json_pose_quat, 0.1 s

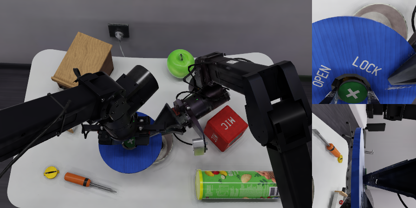R 289 -6 127, -51 85 -15, -5 14 99, 8. L 269 44 137, 5 -13 -99, -5 -99 12, 29. Camera 7 0 865, 43 -2 -90, 0 -100 2
{"right": {"position": [0.289, -0.006, 0.127], "rotation": [0.187, 0.190, -0.732, -0.627], "gripper": 0.008}, "left": {"position": [0.269, 0.044, 0.137], "rotation": [0.063, 0.998, -0.021, 0.025], "gripper": 0.029}}

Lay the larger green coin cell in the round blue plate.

{"right": {"position": [0.289, -0.006, 0.126], "gripper": 0.000}, "left": {"position": [0.268, 0.045, 0.134], "rotation": [0.058, 0.998, -0.016, 0.024], "gripper": 0.042}}
